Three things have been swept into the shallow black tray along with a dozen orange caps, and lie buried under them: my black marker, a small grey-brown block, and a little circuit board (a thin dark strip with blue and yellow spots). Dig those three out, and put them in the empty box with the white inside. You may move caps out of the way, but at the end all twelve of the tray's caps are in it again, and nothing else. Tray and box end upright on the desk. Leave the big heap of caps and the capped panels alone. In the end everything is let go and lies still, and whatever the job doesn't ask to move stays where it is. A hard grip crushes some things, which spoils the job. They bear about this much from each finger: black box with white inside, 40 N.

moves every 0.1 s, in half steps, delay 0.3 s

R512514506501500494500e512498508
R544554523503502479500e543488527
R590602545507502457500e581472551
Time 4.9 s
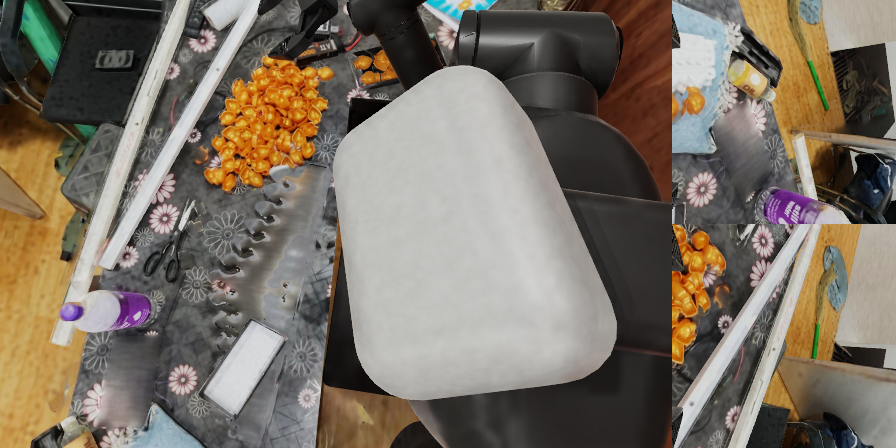C576 R459656385420558482476496597093e555651335 L430659165430558542551499586093e542649176

R637634563509504439500e609450572
R677640574510504426500e618426584
R701626579513502421500e610408586
R707600582516500425500e590398582
R691570573515498433500e567400571
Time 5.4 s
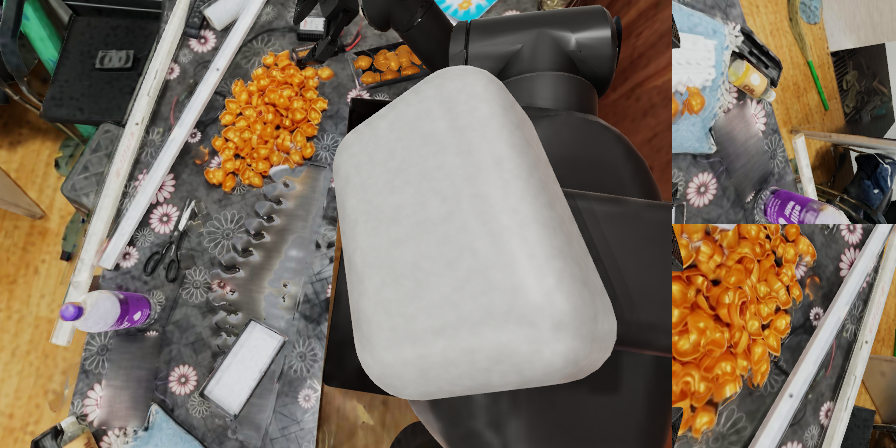C576 R481677395443581488478499597093e570643345 L430659165430558542551499586093e542649176

R655542557512498446500e541418554
R596520534507498466500e518448535
R540508513503500485500e506478515
R509502504
hold
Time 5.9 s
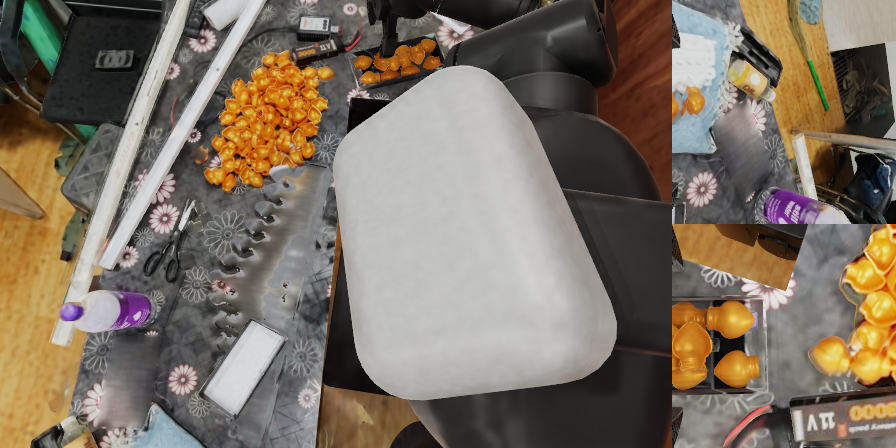C576 R525695413496600499477500597093e589622363 L430659165430558542551499586093e542649176

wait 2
R511502504500484500494
R518504508500466500494
R527504512500464500490
R530502514502466500492
R529502512502466498490e527466502
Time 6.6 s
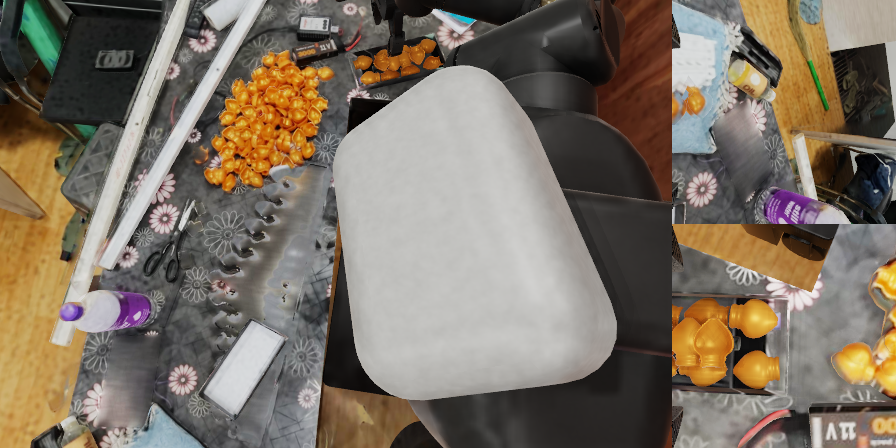C576 R528696414499600500468500595090e591618364 L430659165430558542551499586093e542649176

R529502512500464498493e522464505
R528502514500462498490
R528502516500464500492
R526500515502464500489
R528500514502466500492
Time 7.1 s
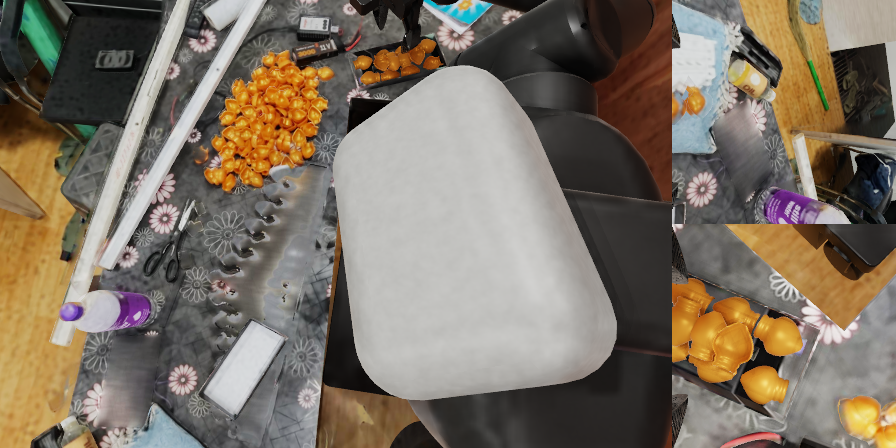C576 R534697417500600500437500577077e597611363 L430659165430558542551499586093e542649176

R526502515500464498490
R528502516500464498493
R526500515502464500490
R526502515502466500493
R517500511500480498495
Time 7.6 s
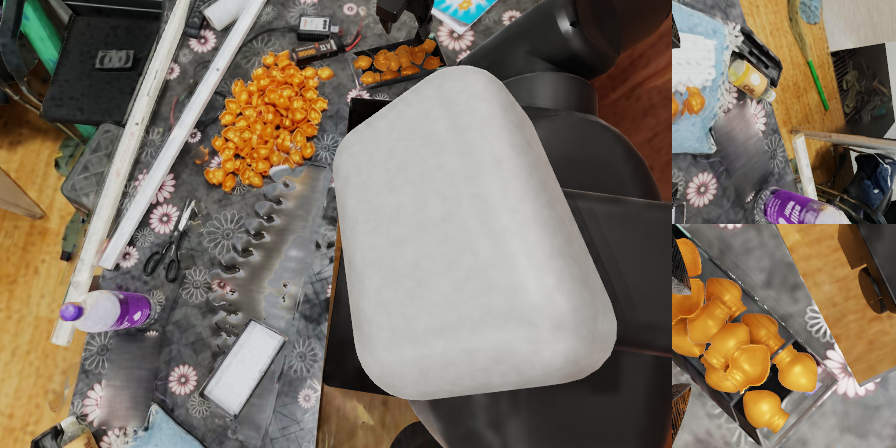C576 R539698419500600499414500550063e599605366 L430659165430558542551499586093e542649176

R515500511500482498492
R512500509500474500493
R517500511502478500495
R515500511502480500493
R514500509500480500494
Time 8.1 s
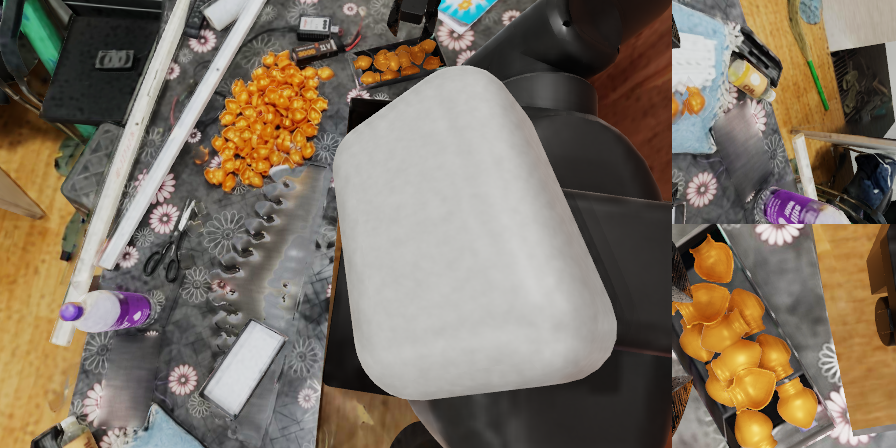C576 R544699421500600499403500526052e598599369 L430659165430558542551499586093e542649176

R512500509500482500500
R510500508502484500500
R510500508502484500494
R508498506500486500494
R508498508500486500495
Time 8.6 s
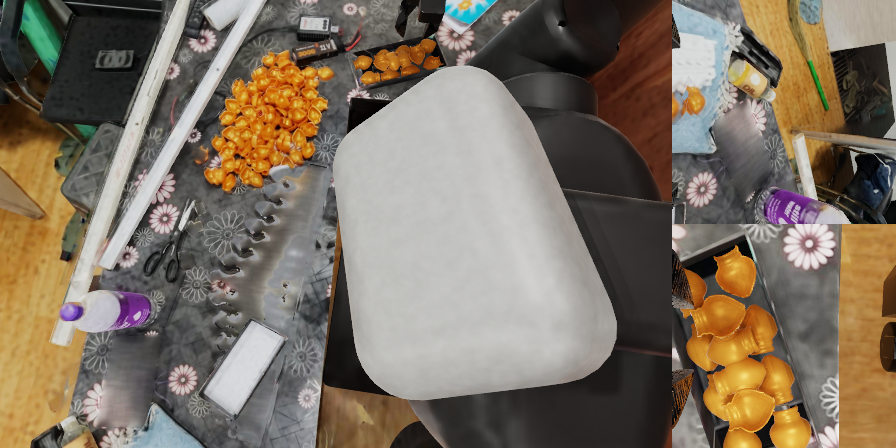C576 R547699423500600500400500507044e596596372 L430659165430558542551499586093e542649176

R508500506500486500500
R510500506502486500500
R505498505502490500500
R505498505500490500494
R506500507500488500494
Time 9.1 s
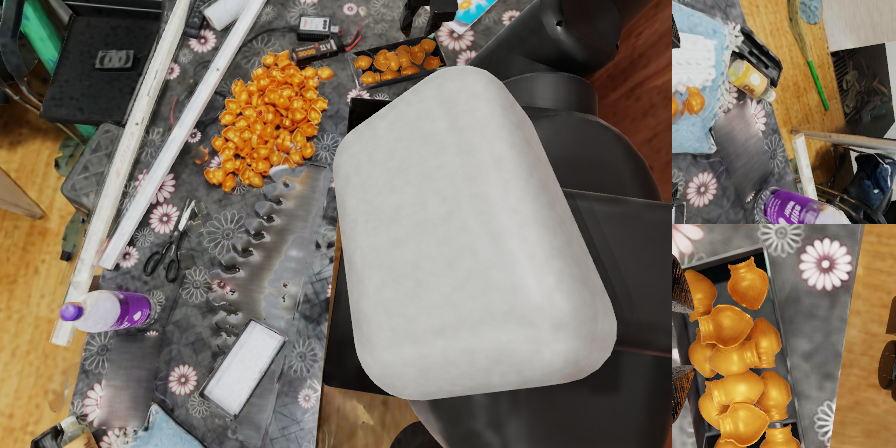C576 R549700424500600500400500493038e594595374 L430659165430558542551499586093e542649176

R508500508500486500500
R508498506500486500500
R508498506500486500500
R503498505500490500500
R501498504
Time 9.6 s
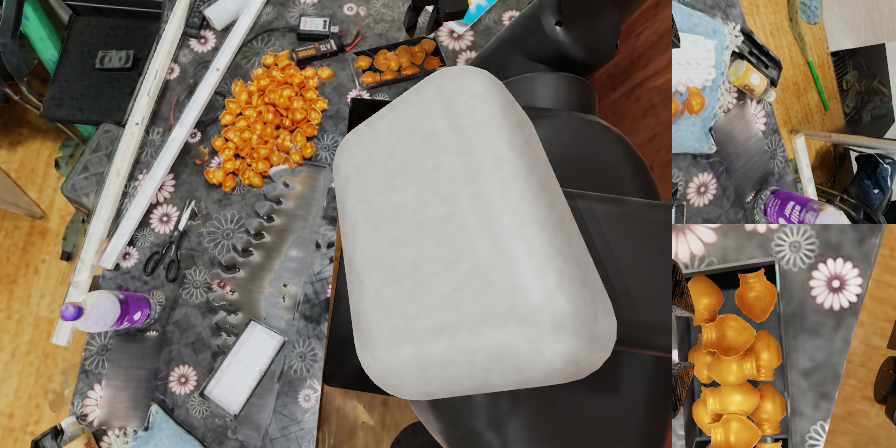C576 R551700425500600499402500481033e593593376 L430659165430558542551499586093e542649176

hold
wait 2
R498510500
R498520500
R498524500
R496522501
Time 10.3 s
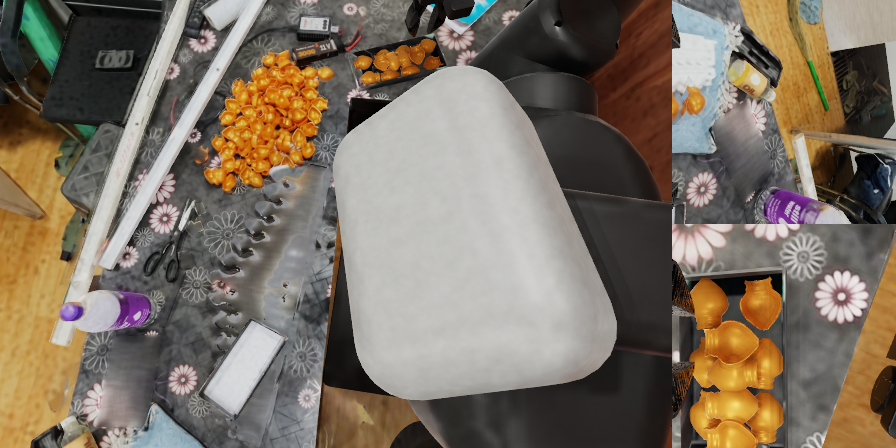C576 R552700426500600500403500476033e591593377 L430659165430558542551499586093e542649176

R496520499
R496518499
R498514500
R498514500
R498514500
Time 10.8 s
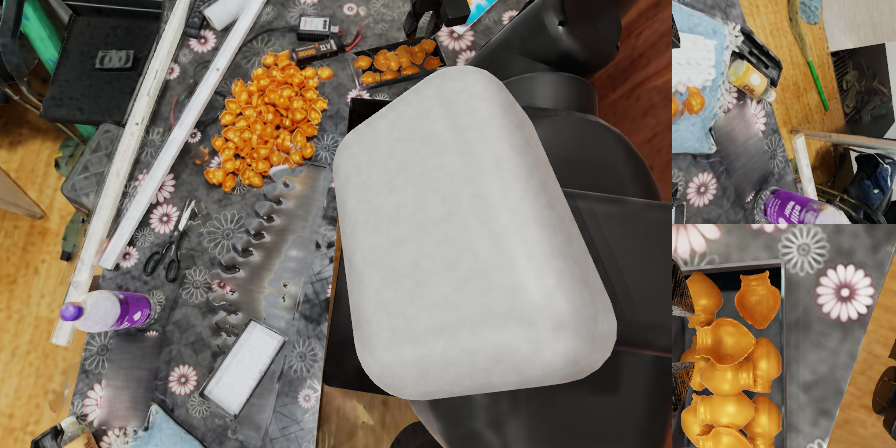C576 R552705426500600500403500476033e590595377 L430659165430558542551499586093e542649176

R498512500
R498510500
R498510500
R496510501
R496510501
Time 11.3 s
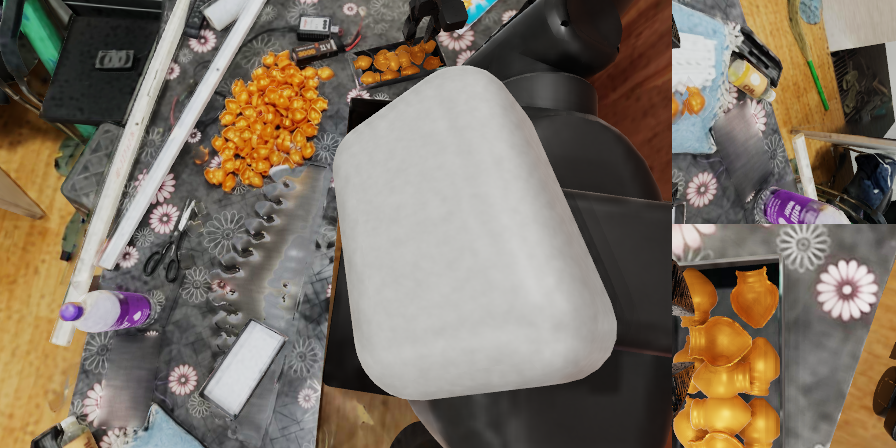C576 R552709426500600499403500476033e589596378 L430659165430558542551499586093e542649176

R498510500
R498510500
R498510500
R498510500
R498510500
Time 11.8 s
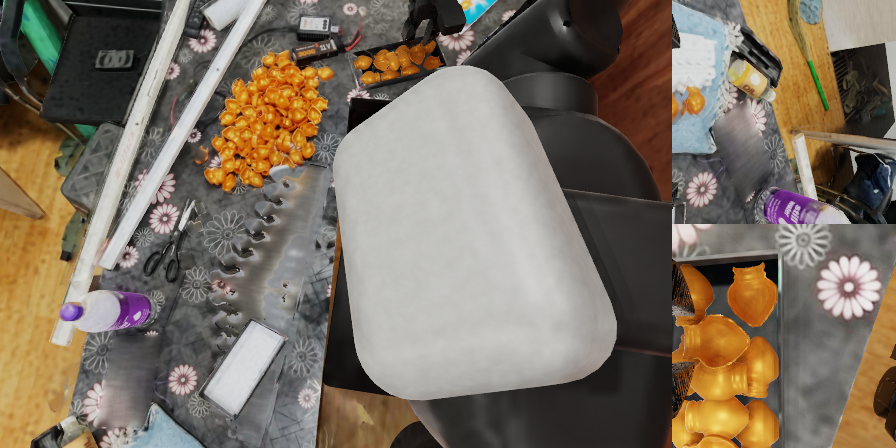C576 R551711426500600499403500476033e588597378 L430659165430558542551499586093e542649176

R498508500
R498508500
R498506500
R496502501
R496500501500502500484
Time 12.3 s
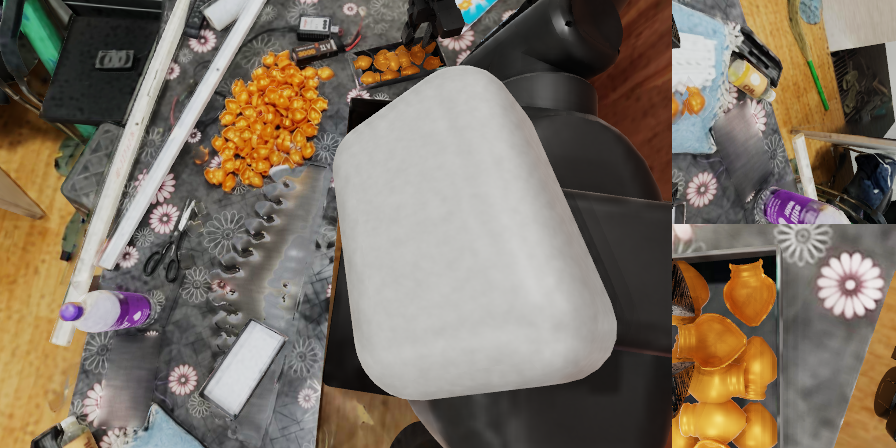C576 R551713426500600499403500476033e587597379 L430659165430558542551499586093e542649176

R498500500500502500484
R500502500500500500488
R500502500500500500489
R500502500500500500489
R500502500500500500489
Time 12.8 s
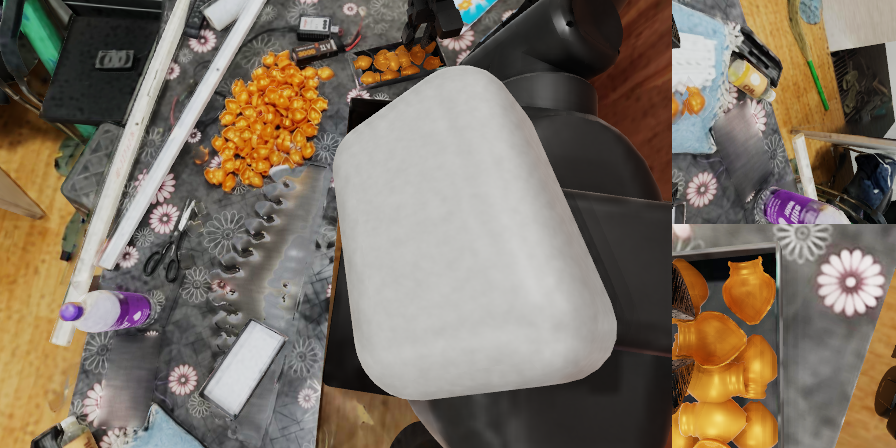C576 R551714426500600499403500477028e587598379 L430659165430558542551499586093e542649176

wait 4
R500488500500508500490
R502478500500514500490
R506482499498526502490
R511490495495536503490
R517496492495538503490
R516498496497538503490
R515498493495538503490
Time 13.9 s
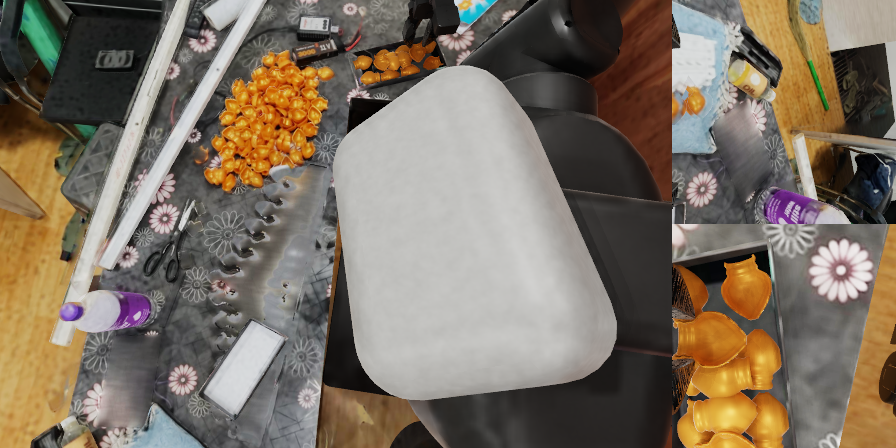C576 R552711425499600498400499491028e590598376 L430659165430558542551499586093e542649176

R513498493495538505490
R513500493495538505490
R512500491495538503490
R512498491497538503490
R512498491497538505490
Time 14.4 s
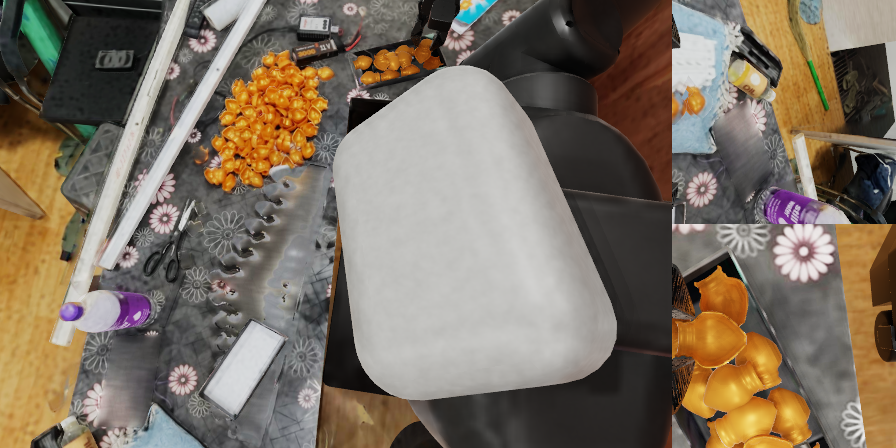C576 R557710424495600495404497526028e596601370 L430659165430558542551499586093e542649176

R512498491495538505490
R510498491495538503490
R510498491495538503490
R510498491495538505490
R513498493495538505490
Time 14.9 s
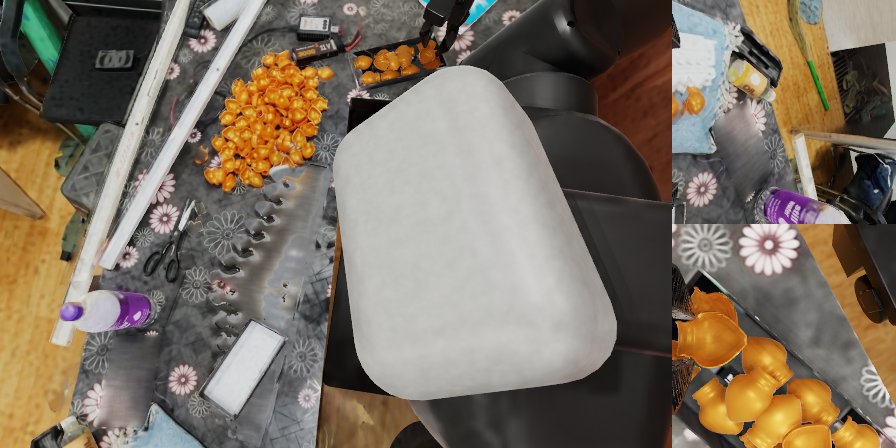C576 R561710422491599493419497559028e602605362 L430659165430558542551499586093e542649176

R510498491495538505490
R508500492495538503490
R508502492495538503490
R505508495497532505490
R505516495497528505490
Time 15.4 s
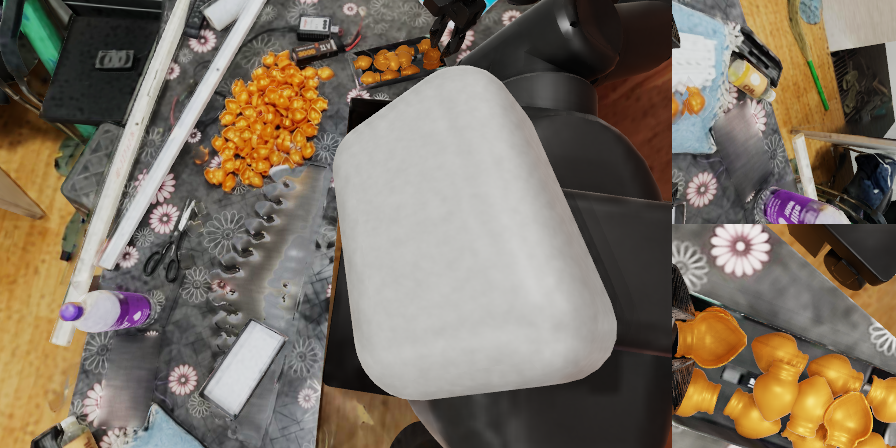C576 R565711420486599493445498584028e606609354 L430659165430558542551499586093e542649176

R499520496498518502490
R496520499498508502490
R496514499
R498506498
R498502498500502500514
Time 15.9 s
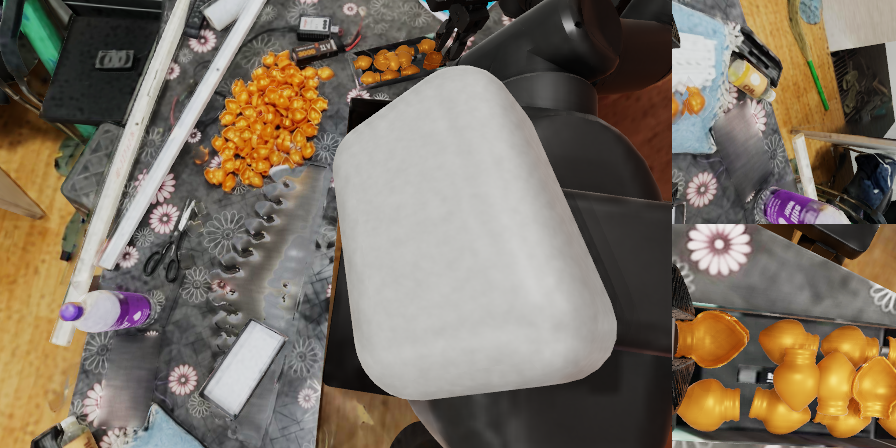C576 R567714419482598494467500594028e606613350 L430659165430558542551499586093e542649176

R500502498500502500505
R497502497
hold
hold
hold
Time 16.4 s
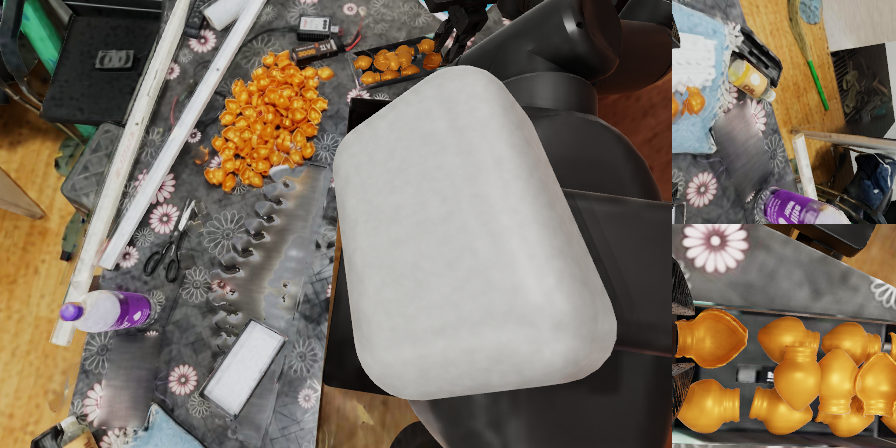C576 R567715419482598494468500595034e606614350 L430659165430558542551499586093e542649176

R502486500
R504472501
R498472511501500496500
R489480517503500493500
R480484519503498493500
R481486517503500493500
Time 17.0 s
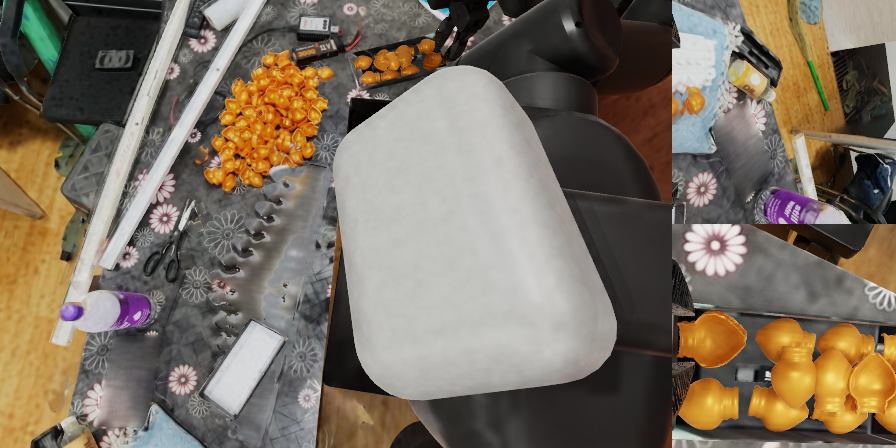C576 R567712419482598494468500595034e606613349 L430659165430558542551499586093e542649176

R479486515503500493500
R480488513503498493500
R482490510501498494500
R485492507501500496500
R486492509501500496500
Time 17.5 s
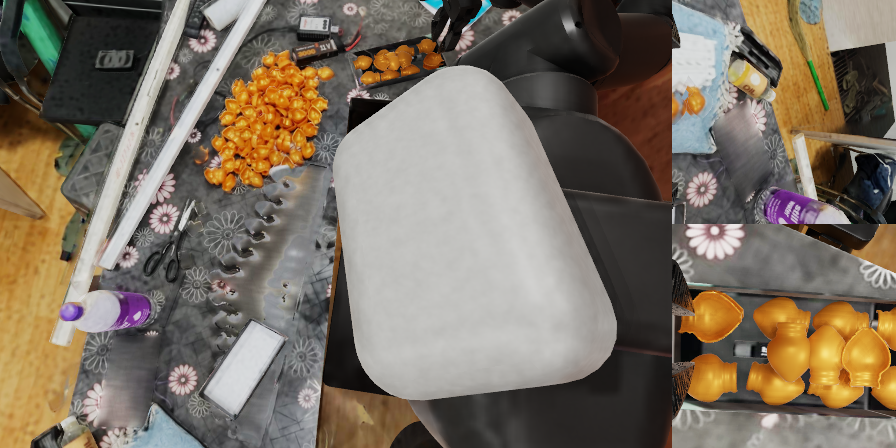C576 R563708423489599497469500595033e605612353 L430659165430558542551499586093e542649176

R486492509
R486492509502498498500
R491494506501500496500
R491496504
R489494507502500498500
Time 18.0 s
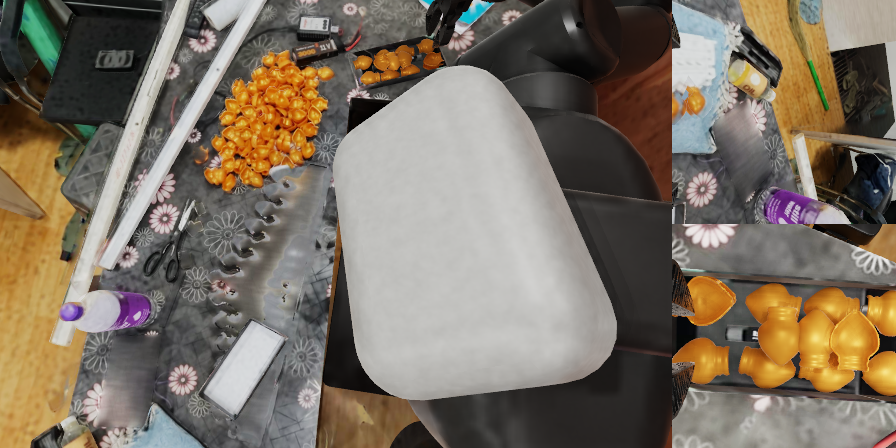C576 R560706426493600498469500595033e603612356 L430659165430558542551499586093e542649176

R491494506
R489496505500498498500
R491496504499498496500
R493496506
R493494506502500498500
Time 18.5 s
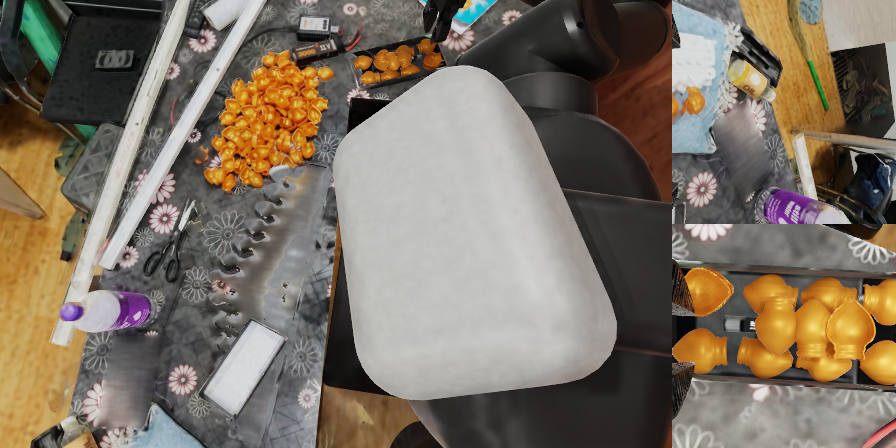C576 R558705427496600499470500595033e602612358 L430659165430558542551499586093e542649176

R493494506
R491496504500500498500
R491496504501500496500
R493496504
R492496502
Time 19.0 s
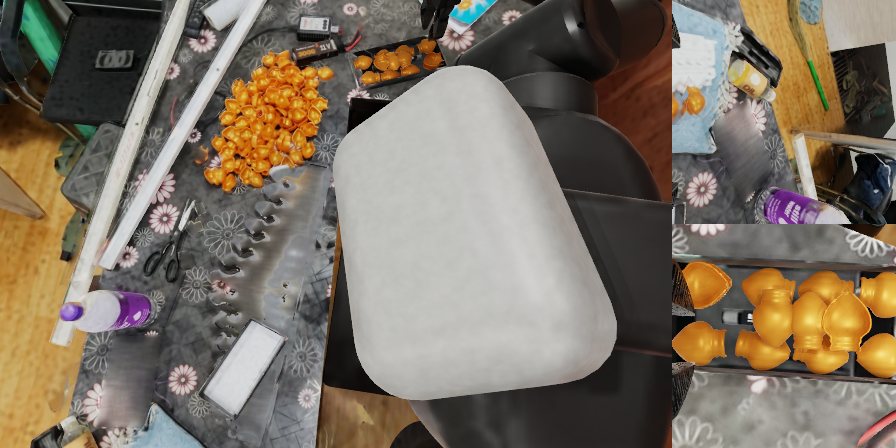C576 R557704429498600500470500595033e600611360 L430659165430558542551499586093e542649176

R496498501
hold
hold
hold
R500510500502500500500
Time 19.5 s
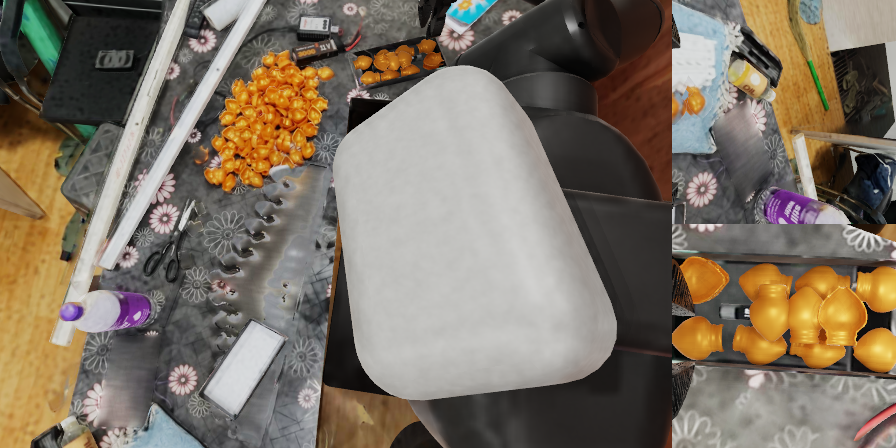C576 R556704429500600500470500595033e599611361 L430659165430558542551499586093e542649176

R500520500504500501500
R502524498507500503500
R503522495
R501520494504498501500
R500516498505498503500
R501514496
R500512500
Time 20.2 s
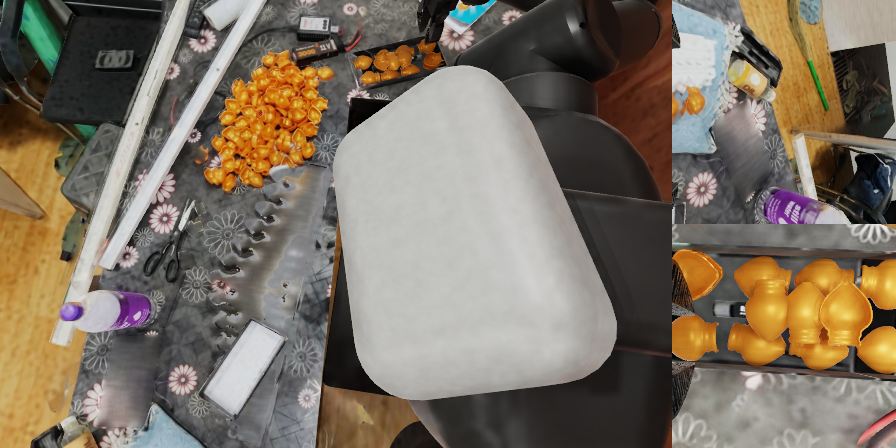C576 R556708429499600505469495595033e600613359 L430659165430558542551499586093e542649176

R500514500502500500500
R500512500
R502512498
R502510500
R502510500
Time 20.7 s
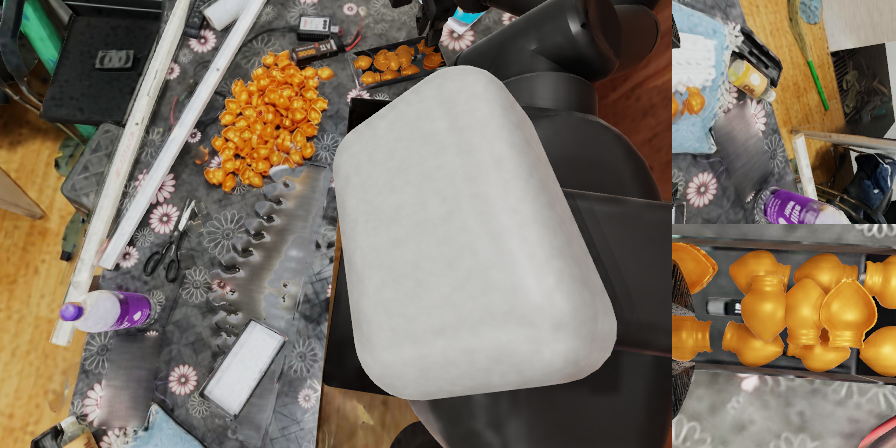C576 R556711429498600507469493595033e600615358 L430659165430558542551499586093e542649176

R500510500
R500510500502500502500
R500510500
R502510498
R500510500
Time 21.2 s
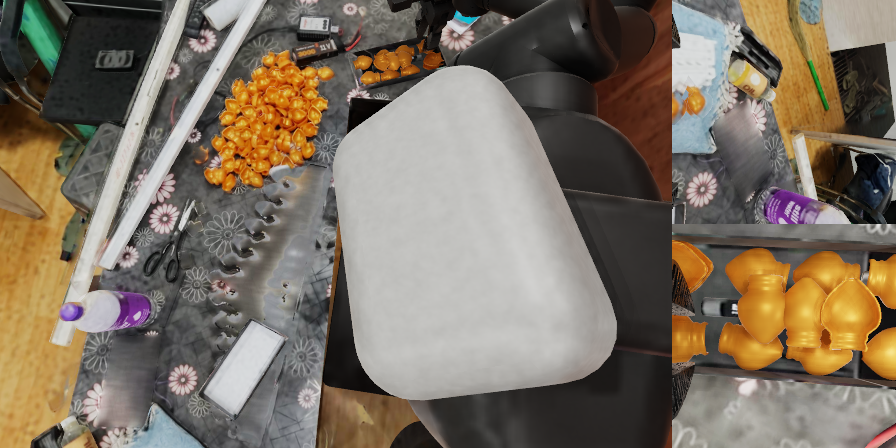C576 R556714429498600507469492595033e599616358 L430659165430558542551499586093e542649176

R500510500
R500510502
R500508502
R500504500
hold
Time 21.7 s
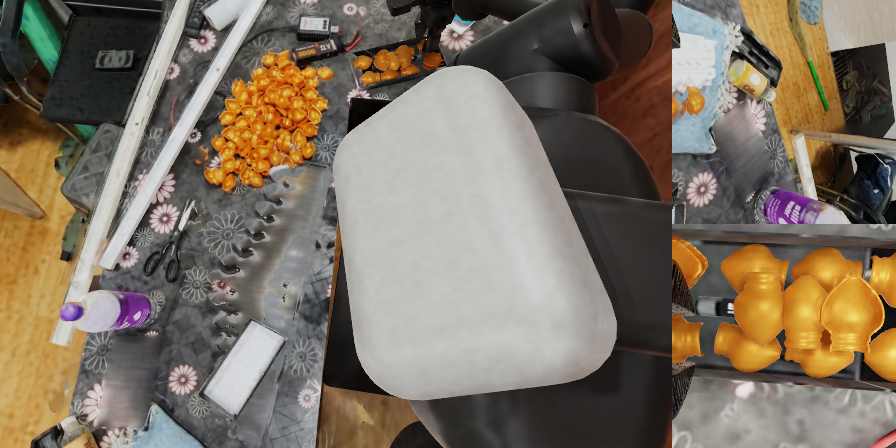C576 R556716429497600508469492595033e599616357 L430659165430558542551499586093e542649176

R498500502502500500483
R498500502502500500483
R498500500500500502488
R500500500500500502489
R502500500500500500489
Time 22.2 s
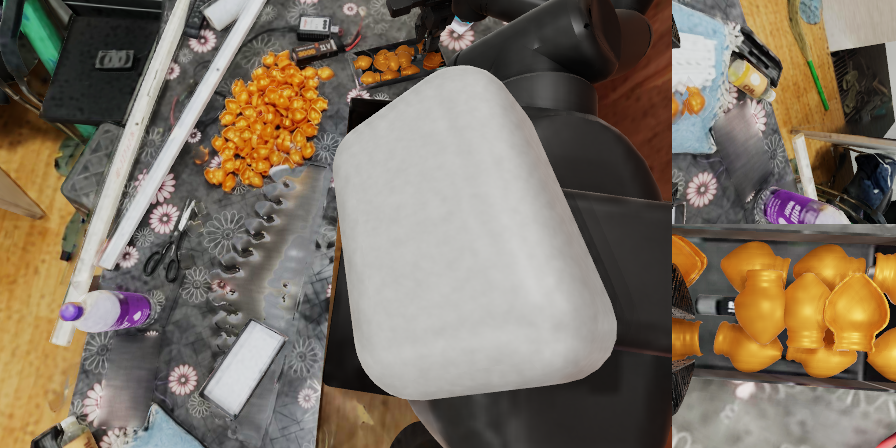C576 R556717429498600508469491595029e598617358 L430659165430558542551499586093e542649176

hold
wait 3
R502492500
R502484498
R481466496
R463454492
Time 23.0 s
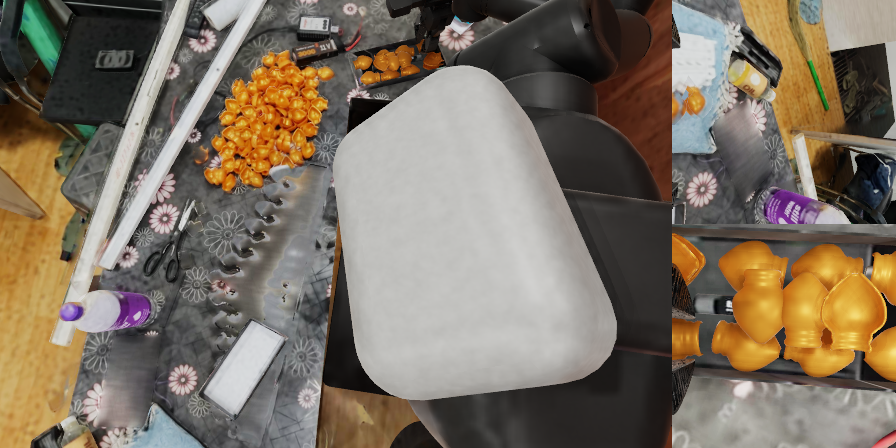C576 R556717429497600508469491595029e599617357 L430659165430558542551499586093e542649176

R459470493
R466488495500496502490
R470500493
R466498493
R466498493
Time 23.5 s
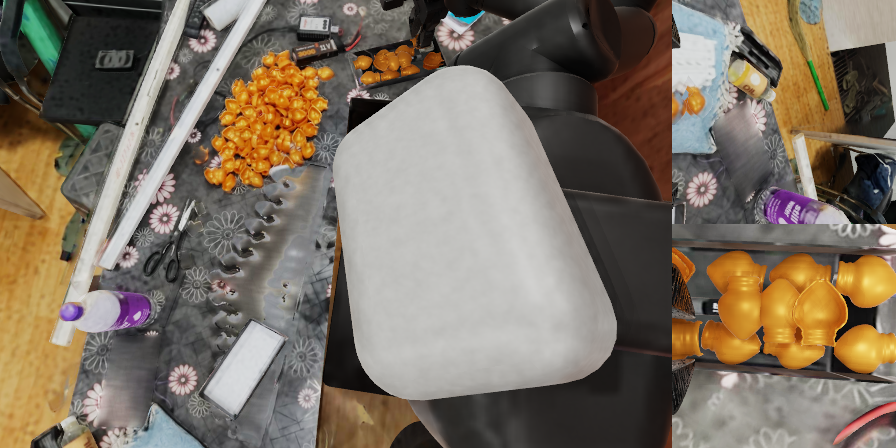C576 R550710427498600508469491595029e599616358 L430659165430558542551499586093e542649176

R466500493
R466500493
R470498493
R470498495500496500490
R470500493
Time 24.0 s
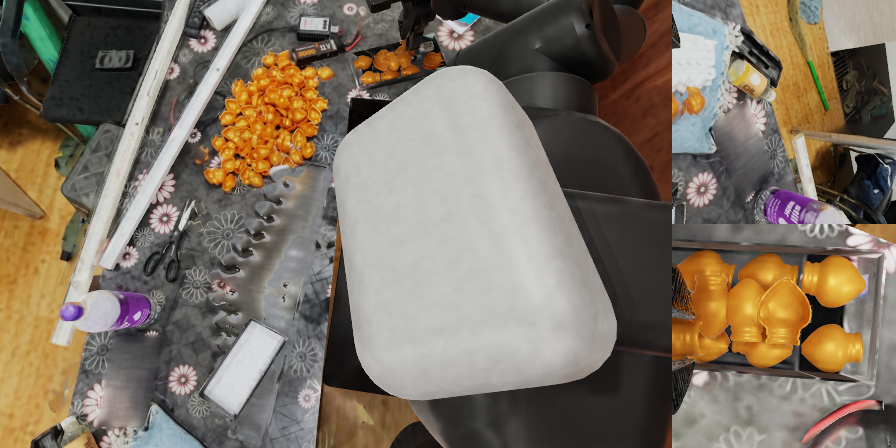C576 R543710426497600508468492595029e596617360 L430659165430558542551499586093e542649176

R468498493
R468498493
R466498493
R465500492
R465500492
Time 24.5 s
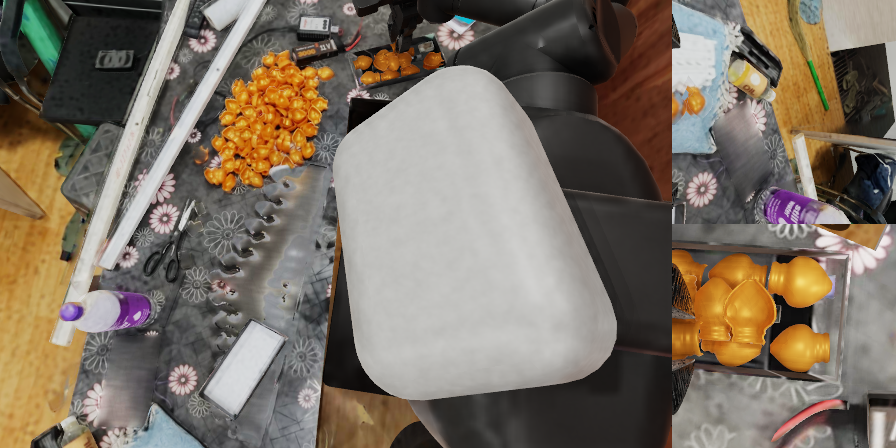C576 R537710424498600508467492594029e593618362 L430659165430558542551499586093e542649176

R470498495
R470498495500496502490
R470498495
R468498493
R466498493
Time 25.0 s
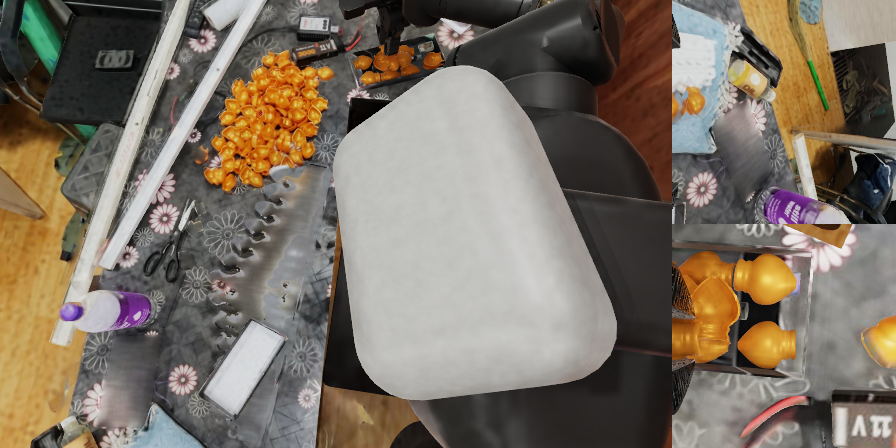C576 R529710422498600508467492594029e590620364 L430659165430558542551499586093e542649176

R465498492
R466498493
R466498493
R472498494
R474504494
